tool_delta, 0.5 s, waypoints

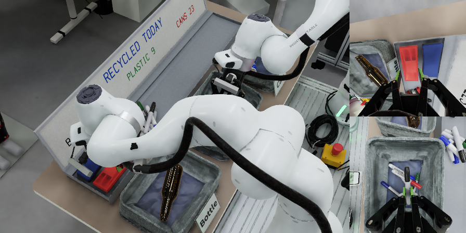R 177 1113 896, -28 91 -31, -90 -14 42, 14. L -187 1100 642, 6 100 -3, -85 6 52, 56. Camera 1199, 1 80 60, 100 -1 0

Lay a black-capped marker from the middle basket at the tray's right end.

R467547390503492503486 L500499500500500500501
